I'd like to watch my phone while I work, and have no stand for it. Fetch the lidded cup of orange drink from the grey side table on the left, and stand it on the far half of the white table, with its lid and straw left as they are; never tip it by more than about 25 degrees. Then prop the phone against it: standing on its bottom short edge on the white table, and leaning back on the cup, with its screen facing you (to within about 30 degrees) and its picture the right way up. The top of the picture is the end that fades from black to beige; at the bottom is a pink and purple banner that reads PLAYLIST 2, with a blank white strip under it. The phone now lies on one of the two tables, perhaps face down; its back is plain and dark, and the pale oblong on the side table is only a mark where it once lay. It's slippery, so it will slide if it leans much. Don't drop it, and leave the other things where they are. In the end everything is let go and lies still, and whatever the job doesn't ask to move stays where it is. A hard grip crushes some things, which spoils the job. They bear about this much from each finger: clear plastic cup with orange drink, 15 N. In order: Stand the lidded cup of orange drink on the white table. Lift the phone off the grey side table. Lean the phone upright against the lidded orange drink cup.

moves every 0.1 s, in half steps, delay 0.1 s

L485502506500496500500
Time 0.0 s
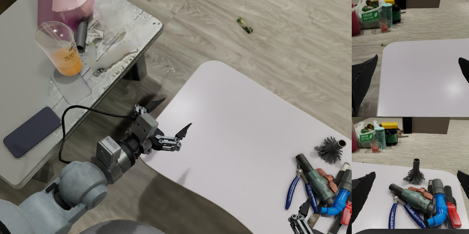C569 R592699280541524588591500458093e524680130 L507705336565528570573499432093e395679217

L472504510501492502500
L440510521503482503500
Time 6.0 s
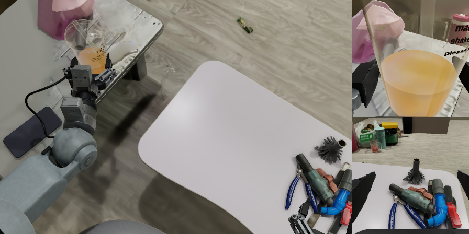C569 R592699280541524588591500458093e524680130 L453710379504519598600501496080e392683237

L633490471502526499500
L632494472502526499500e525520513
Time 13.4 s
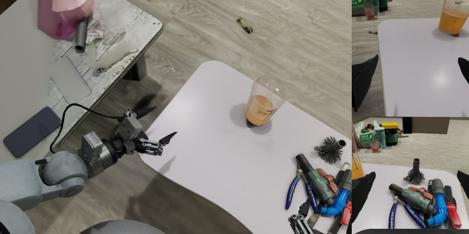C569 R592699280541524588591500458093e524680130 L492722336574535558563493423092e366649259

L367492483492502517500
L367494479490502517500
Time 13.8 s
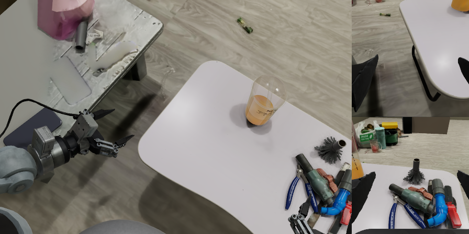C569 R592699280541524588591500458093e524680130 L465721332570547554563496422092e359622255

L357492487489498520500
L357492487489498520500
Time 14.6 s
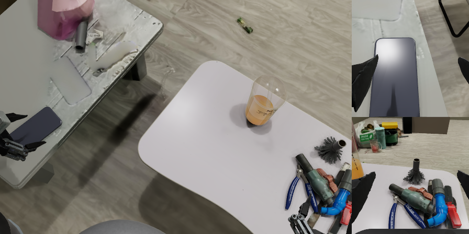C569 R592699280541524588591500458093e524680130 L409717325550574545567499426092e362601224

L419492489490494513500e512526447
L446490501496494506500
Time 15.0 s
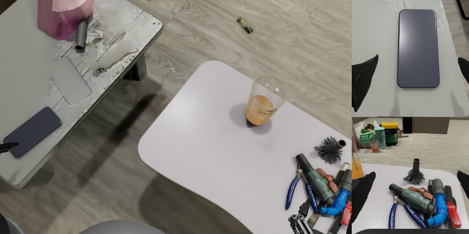C569 R592699280541524588591500458093e524680130 L397716323544579542569500428092e364602218

Le502514488
hold
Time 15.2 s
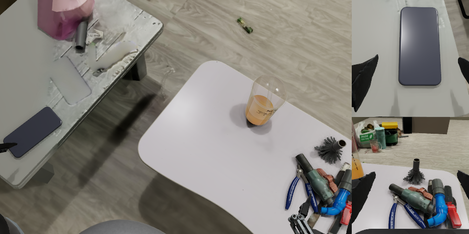C569 R592699280541524588591500458093e524680130 L397716323544579542569500428092e364603217

hold
hold
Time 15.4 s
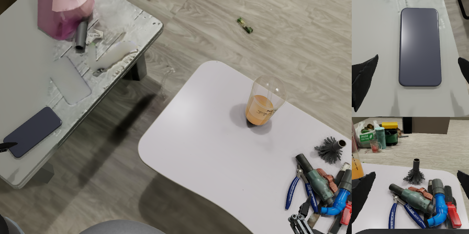C569 R592699280541524588591500458093e524680130 L397716323544579542569500428092e364604217

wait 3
L505506502
L511514506
L523530512e496544502
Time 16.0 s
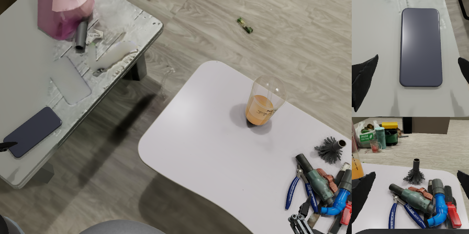C569 R592699280541524588591500458093e524680130 L398717324544579543570500428092e364606217

L533540516e494554507
L538546523502500499500
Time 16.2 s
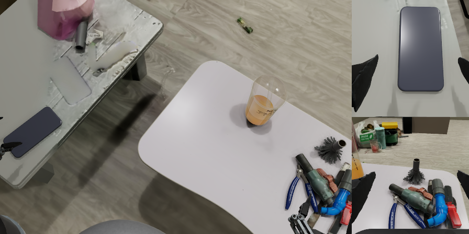C569 R592699280541524588591500458093e524680130 L401721325544579543570500428092e363610219

L537552521
L528548514
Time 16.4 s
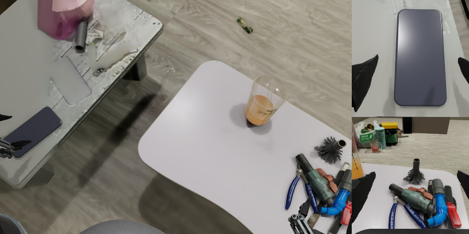C569 R592699280541524588591500458093e524680130 L404726328544579543569501428092e362614221

L519540509
L507528506
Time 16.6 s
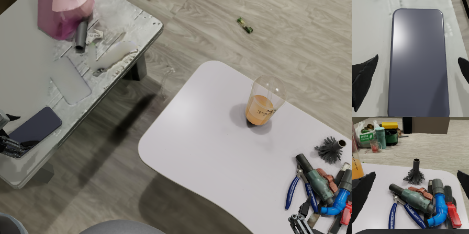C569 R592699280541524588591500458093e524680130 L406730329544579543569500428092e361617224

L503520503
L501512502
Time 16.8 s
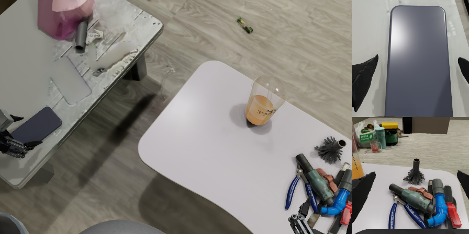C569 R592699280541524588591500458093e524680130 L407732329544579543569500428092e361618225

L502508499
L502504499500500500490
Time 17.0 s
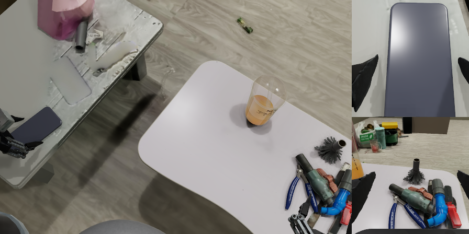C569 R592699280541524588591500458093e524680130 L407733329544579543569500428092e361619225

L500502500500500500490
L501500502501500502481
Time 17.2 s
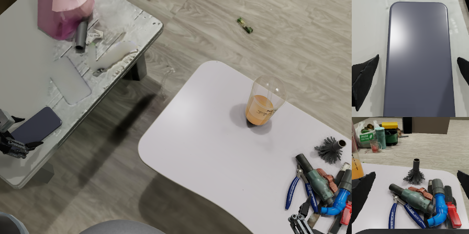C569 R592699280541524588591500458093e524680130 L407733329544579543569500428085e361619225

L501500502500500500481
L502500499500500500481
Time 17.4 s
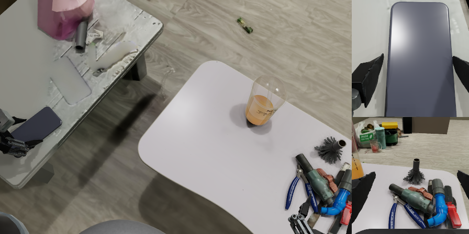C569 R592699280541524588591500458093e524680130 L407733329544579543569500428075e361619225

L497502499500500500481
L499502498500500500490
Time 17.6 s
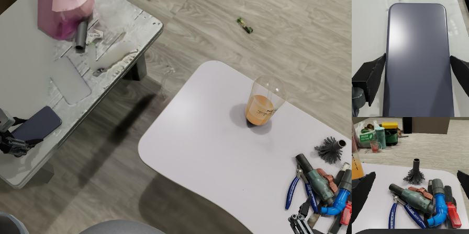C569 R592699280541524588591500458093e524680130 L407733329544579543569500428075e361619225

L499502498500500500490
L499502498500500500490
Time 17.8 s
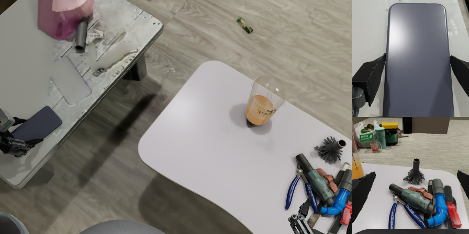C569 R592699280541524588591500458093e524680130 L407733329544579543569500428075e361619225

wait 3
R494498502503496501500 L499494498
R492494506503494503500 L499484498
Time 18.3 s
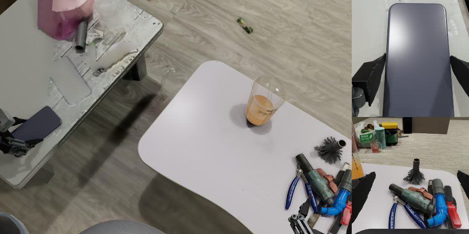C569 R591698281540523589591501459093e524679130 L407733329544579543569500428075e361619225

R484492509507488506500 L513464499498502496490
R475486513510482509500e538490486 L530448500500504489490
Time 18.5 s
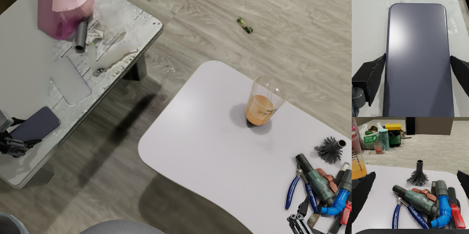C569 R588697282534521592593506464093e527679129 L408729329546579542569498428075e361617224

R470482515511478511500e544490486 L560440498500508478490
R463478520514474512500 L580438494496510471490
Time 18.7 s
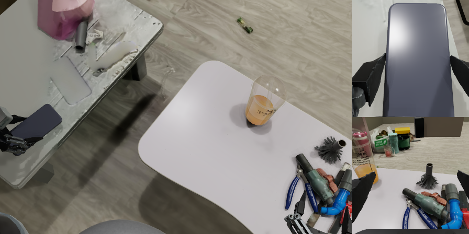C569 R585695283527519594595510470093e529678128 L412725328551576540568494427075e361617224

R463474520514474512500 L608438493495514463490
R464476518512474512500 L625440492495518457490
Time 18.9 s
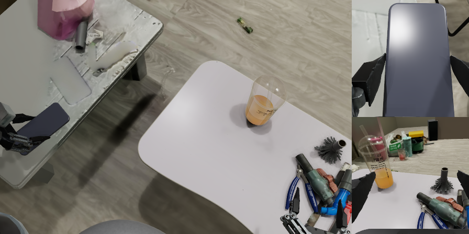C569 R581693286517515597597516481093e533678128 L422719327562570536563484424075e361618225

R462472518514472513500 L632440489493520453490
R462472518514472513500 L628442489491522454490
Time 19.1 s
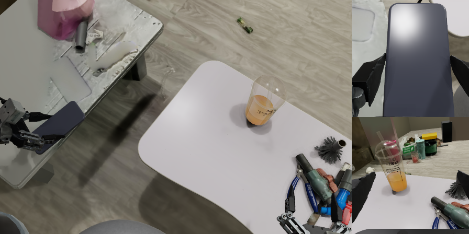C569 R576689288506510599597522492093e537678129 L436713326575559529554471421075e360621229

R463476516512474512500 L625442488492524456490e496554552
R463474516512474512500 L623440487493524457490e500556556
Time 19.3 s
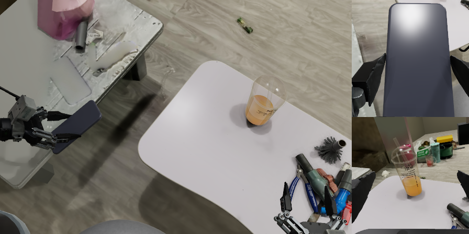C569 R572686289495506600596527503093e541679130 L449707324586547520541461418075e360626235

R461474515513474514500 L624438486493524457490
R461476515513474514500 L626436483492526460490
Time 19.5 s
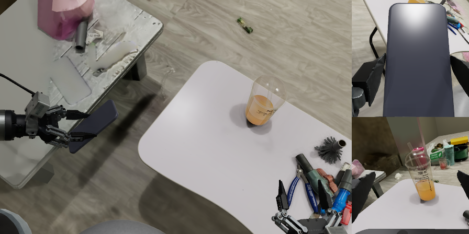C569 R567683291486500599594532514093e544680132 L462701322593534512528453416075e360631242

R460476513511472515500 L622436480492528462490
R462476512511472515500 L621434479493530464490
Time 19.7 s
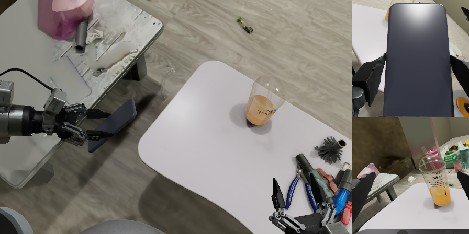C569 R563680292476495597590536525093e548681134 L474695320598521501513447416075e360635252

R461474510511472515500 L620434479492530466490
R459476511511472515500 L619430478495530467490e534546605
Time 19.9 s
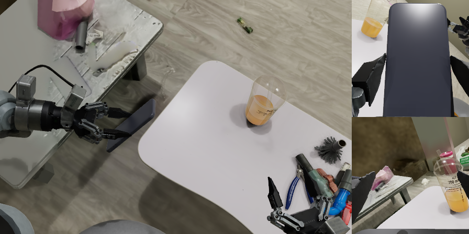C569 R558677293466489593585540535093e551683138 L487688318599509490497444417075e363639263

R461476510511474515500 L616430477498530470490e546560593
R461476510511474515500 L616428477499530472490
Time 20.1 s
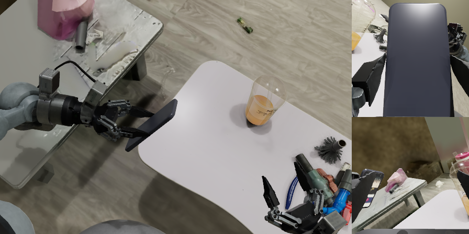C569 R554674294458483589579542545093e554685141 L499682315598499480483444419075e367645273

R461474510511472515500 L616424477500532474490
R461472510509472516500 L617422474502532473490
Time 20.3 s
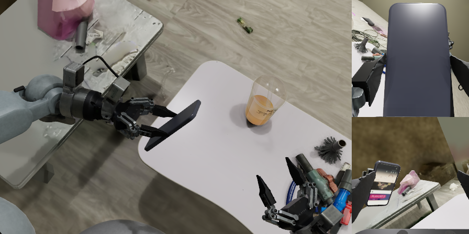C569 R549671294450477583571544555093e557687146 L510675313595491469469445422075e375654280

R466476508508476514500 L602428478502530475490
R470480506507478512500 L587436480502528480490
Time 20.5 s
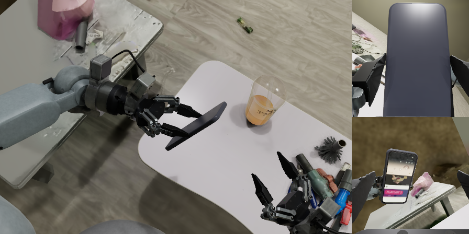C569 R546668295444471578563546562093e559688150 L521669310589483458456449426075e384664286

R479488507504484509500 L561454489503518486490
R487492505503490507500 L539466494502512490490
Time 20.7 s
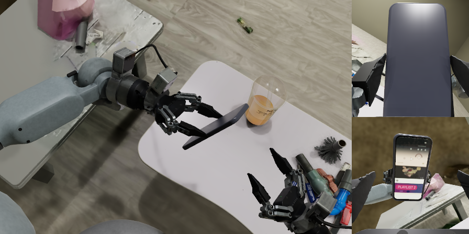C569 R543666295440468574558547567093e561689153 L528664308585479452448452429075e392669290

R492496501502496504500 L516482497500506496490
L504488500
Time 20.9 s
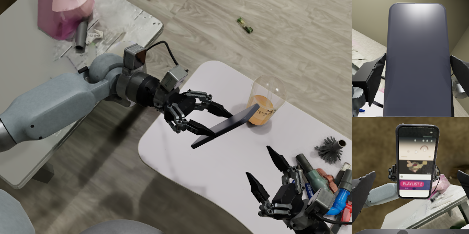C569 R542666296439467572556547568093e561690155 L530663308584479449446453431075e395671292

L498492501
L499492498
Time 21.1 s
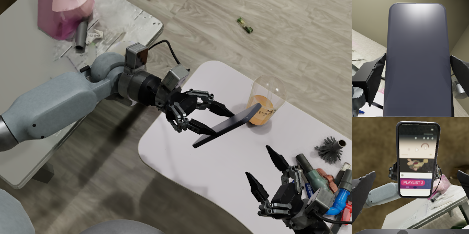C569 R542666296439467572556547568093e561690155 L530663308584478449446452431075e395671292

L499492498
L499492498
L499494498
L499494498
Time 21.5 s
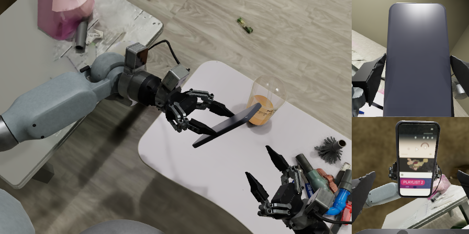C569 R542666296439467572556547568093e561690155 L530662308583478449446453431075e396671292

hold
hold
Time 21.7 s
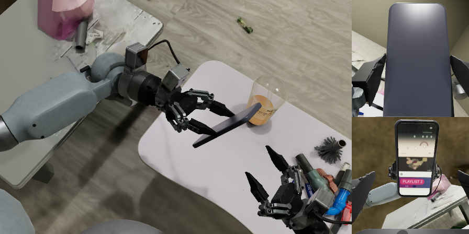C569 R542666296439467572556547568093e561690155 L530662308583478449445453431075e396671292

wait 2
R497496508
R493494514
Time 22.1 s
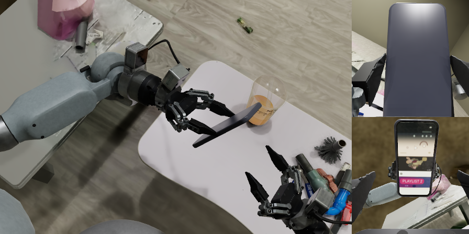C569 R542666296440467573556548568093e561690155 L530662308583478449445453431075e396671292

R483484527500498500500
R474476537
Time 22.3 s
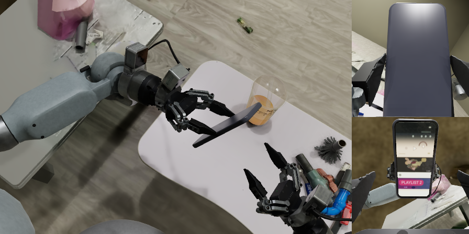C569 R541665299439467573555548568093e561691157 L530662308583478449445453431075e396671292

R467468545502496499500
R464468548
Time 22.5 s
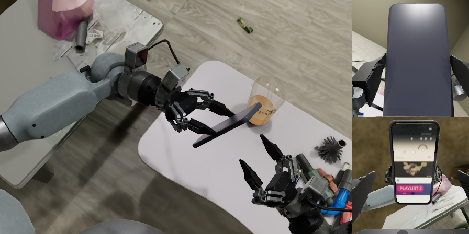C569 R537662303439467572555548569093e561693162 L530662308583478449445453431075e396671292

R469474544
R472478536
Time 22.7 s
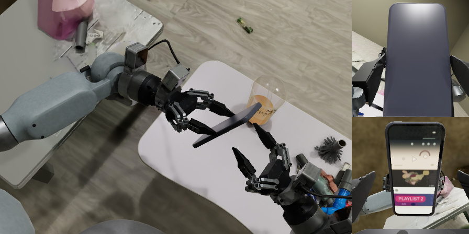C569 R534659308438467571554548569093e560694166 L530662308583478449445453431075e396671292

R479484526
R484486518
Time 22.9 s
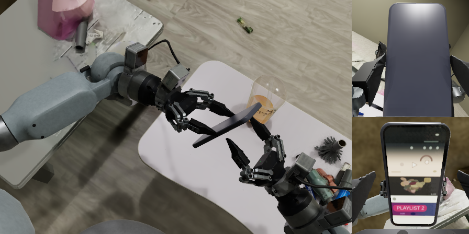C569 R532658311438467571554548569093e560695169 L530662308583478449445453431075e396671292

R491492510
R494494507
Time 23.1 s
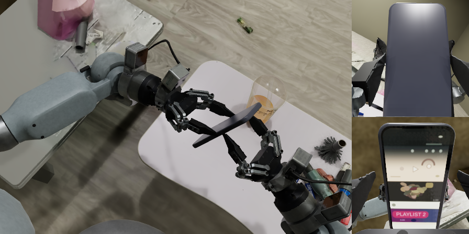C569 R531657312438467571554548569093e559696170 L530662308583478449445453431075e395671292

R497498503500500500490
R501500502500500500490
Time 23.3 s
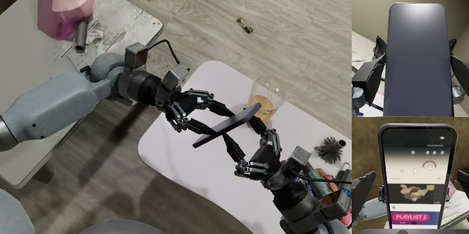C569 R530657312438467571554548569091e559696171 L530662308583478449445453431075e395671292

R500500500500500500481
R500500500500500500481
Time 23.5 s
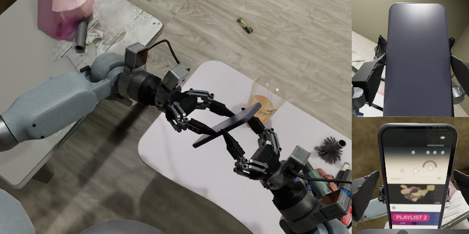C569 R530657312438467571554548569081e559696171 L530662308583478449445453431075e395671292

R502500499500500500481
R503500501500500500481
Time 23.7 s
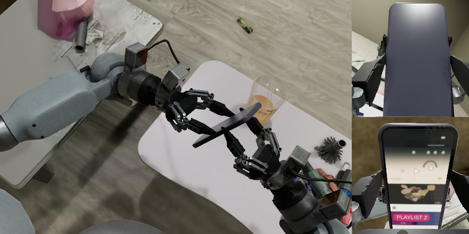C569 R530657312438467571554548569076e559696171 L530662308583478449445453431075e395671292

R501500502500500500490
R500500500500500500490
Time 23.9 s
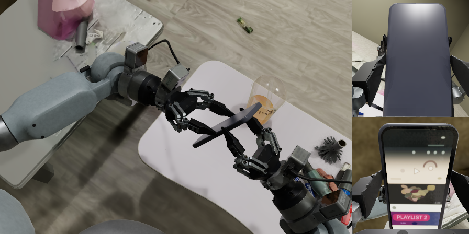C569 R530657312438467571554548569076e559696171 L530662308583478449445453431075e395671292

R502500499500500500490
hold
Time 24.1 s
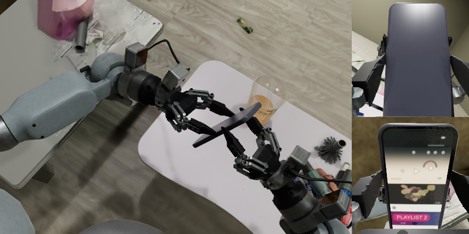C569 R530657312438467571554548569076e559696171 L530662308583478449445453431075e395671292

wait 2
L500500500500500500518
L500500500500500500518
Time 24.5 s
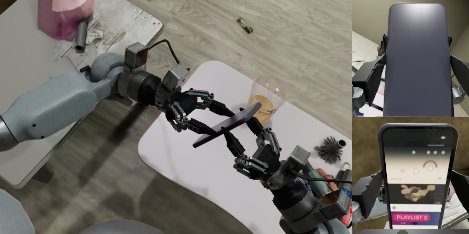C569 R530657312438467571554548569076e559696171 L530661308583478449445453431077e395671292

L501502502500500500515
L501504502500500500506
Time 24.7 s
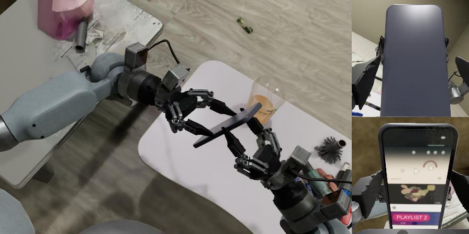C569 R531657312438467571554548569076e559696171 L530661308583477449445453431091e396671292

L501504502
hold
